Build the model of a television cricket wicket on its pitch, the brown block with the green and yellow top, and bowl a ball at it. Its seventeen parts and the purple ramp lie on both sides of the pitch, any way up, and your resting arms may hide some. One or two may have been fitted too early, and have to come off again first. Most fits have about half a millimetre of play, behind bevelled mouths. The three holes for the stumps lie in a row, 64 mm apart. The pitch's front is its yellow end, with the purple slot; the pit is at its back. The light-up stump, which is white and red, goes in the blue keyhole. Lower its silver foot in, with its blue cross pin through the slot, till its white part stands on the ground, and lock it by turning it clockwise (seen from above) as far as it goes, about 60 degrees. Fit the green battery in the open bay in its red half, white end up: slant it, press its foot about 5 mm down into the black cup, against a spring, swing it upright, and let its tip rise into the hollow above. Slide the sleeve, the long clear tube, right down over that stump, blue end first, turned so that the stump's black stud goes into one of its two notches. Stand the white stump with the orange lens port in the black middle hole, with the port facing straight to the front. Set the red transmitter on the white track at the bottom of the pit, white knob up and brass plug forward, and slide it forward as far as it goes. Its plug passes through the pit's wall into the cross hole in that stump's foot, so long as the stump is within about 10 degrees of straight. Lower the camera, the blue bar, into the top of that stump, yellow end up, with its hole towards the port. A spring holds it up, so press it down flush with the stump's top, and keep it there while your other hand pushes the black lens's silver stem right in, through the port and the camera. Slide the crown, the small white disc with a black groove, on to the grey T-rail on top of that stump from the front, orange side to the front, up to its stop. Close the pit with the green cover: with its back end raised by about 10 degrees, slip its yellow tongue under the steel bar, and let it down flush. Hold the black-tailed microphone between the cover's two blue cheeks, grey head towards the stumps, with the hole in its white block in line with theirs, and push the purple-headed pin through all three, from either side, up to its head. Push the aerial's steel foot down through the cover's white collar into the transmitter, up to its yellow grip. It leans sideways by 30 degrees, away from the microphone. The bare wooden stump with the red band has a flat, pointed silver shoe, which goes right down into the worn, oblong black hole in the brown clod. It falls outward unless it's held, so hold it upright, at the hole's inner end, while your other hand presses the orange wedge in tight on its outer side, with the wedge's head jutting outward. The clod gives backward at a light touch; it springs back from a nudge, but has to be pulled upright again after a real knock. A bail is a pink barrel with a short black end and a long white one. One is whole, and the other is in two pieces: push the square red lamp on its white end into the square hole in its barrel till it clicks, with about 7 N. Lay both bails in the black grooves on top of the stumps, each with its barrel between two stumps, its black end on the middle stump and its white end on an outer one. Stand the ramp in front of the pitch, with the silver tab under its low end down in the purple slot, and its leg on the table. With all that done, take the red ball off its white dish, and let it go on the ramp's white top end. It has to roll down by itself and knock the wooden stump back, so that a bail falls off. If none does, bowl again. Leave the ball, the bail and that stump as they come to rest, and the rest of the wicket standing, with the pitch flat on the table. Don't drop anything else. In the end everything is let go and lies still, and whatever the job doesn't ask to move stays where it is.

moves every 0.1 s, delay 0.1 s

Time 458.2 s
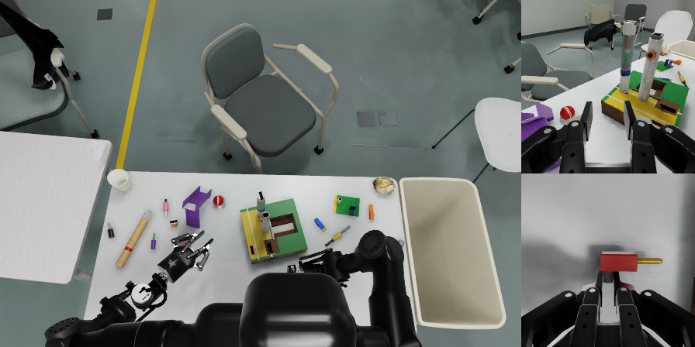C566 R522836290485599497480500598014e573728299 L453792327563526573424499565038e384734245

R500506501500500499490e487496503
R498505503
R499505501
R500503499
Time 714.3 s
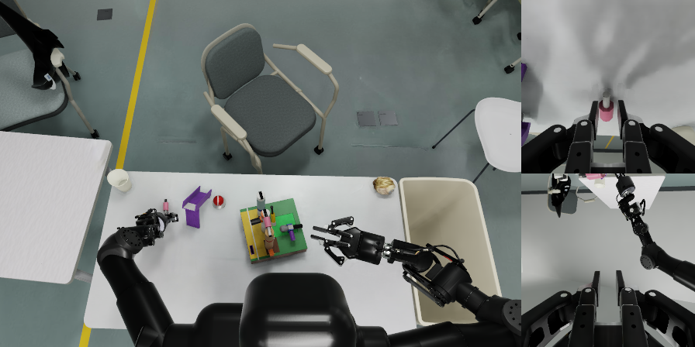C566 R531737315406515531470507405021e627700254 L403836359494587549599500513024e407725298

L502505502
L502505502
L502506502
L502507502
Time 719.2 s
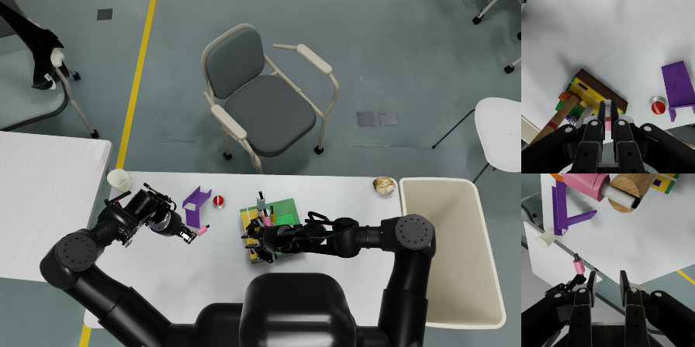C566 R484771317436576513537546419030e581698302 L446782323537593496568470434008e400683286

Re495488500 L530498493500506499492
L537498491500507499492
L525499494500505500492
L523497494500505500492
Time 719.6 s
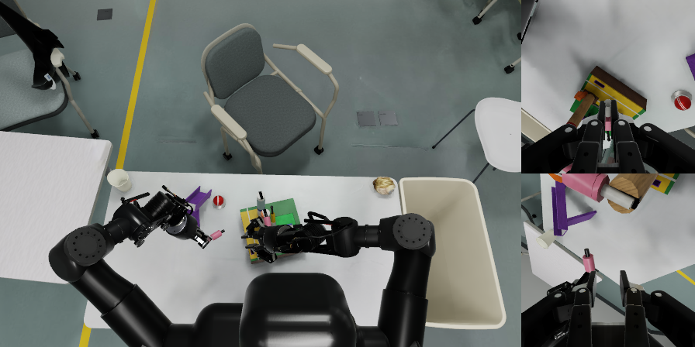C566 R485771317436576513537546419030e580695302 L456782320538592493563469429008e404683289

L525496494501504500492
L525495494501505500492
L520495496501504500492
Re497493500 L515496498
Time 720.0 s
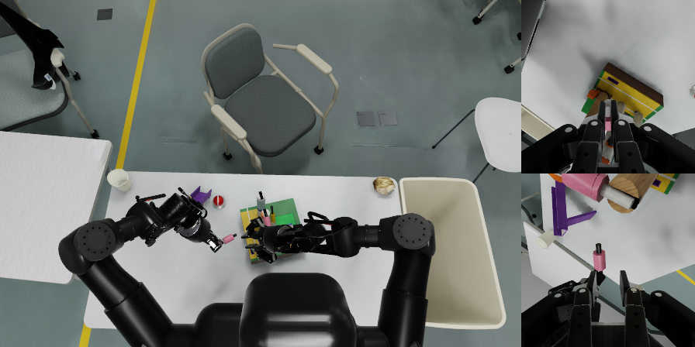C566 R485771317436576513537546419030e580695302 L467781317537592491559469425008e408681292

Re497492500 L512496497501502500492
L510495497
L508494498
L506495499
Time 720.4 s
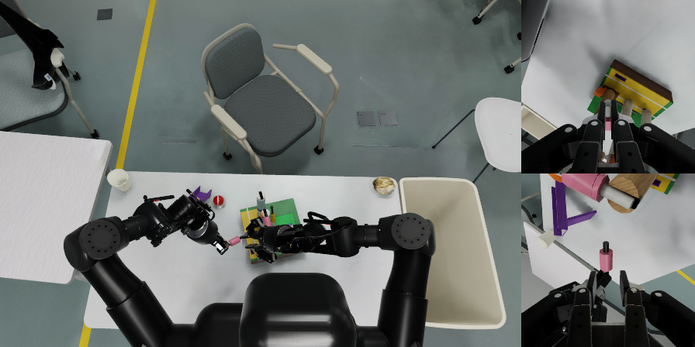C566 R485771317436576513537546419030e579694302 L470780316537592491558469424008e410680293

L506496499501501500492
L506496499
L506495499
L506496500501501499492
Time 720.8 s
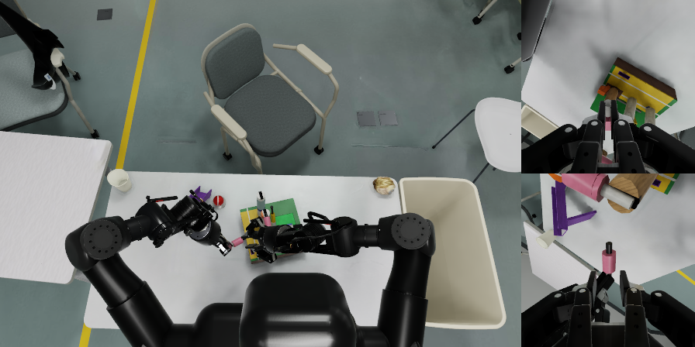C566 R485771317436576513537546419030e579694302 L473778315537592491557470424008e412680294

L503497501
L501498501
hold
L501498501
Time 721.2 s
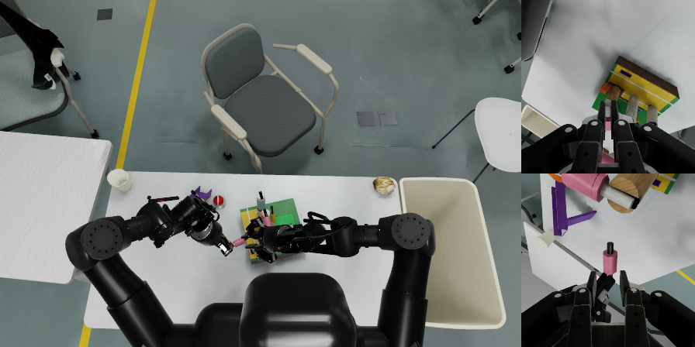C566 R485771317436576513537546419030e579694302 L474778314538592491556470423008e412679294

L501498501
L501498501
L501498501
L501498501
L501498501
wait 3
R495507500
R492513501501500500500
R493513499
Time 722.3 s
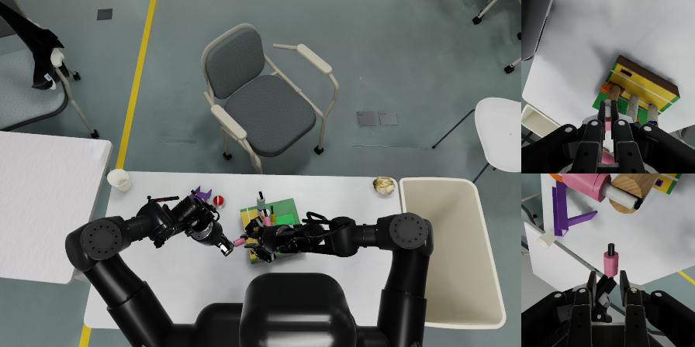C566 R483773318436576514537546419030e578694302 L474777315538592492556470423008e412679293

R493510499
R493509500
R494508500
R495507500
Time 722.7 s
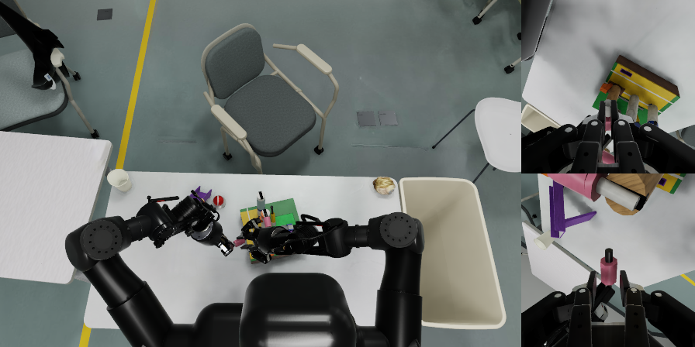C566 R480777318436576514537546419030e575697303 L474777315538592492556470423008e412679293

R497505500
R497505500e493499501
R496506501e492499501
R495505501
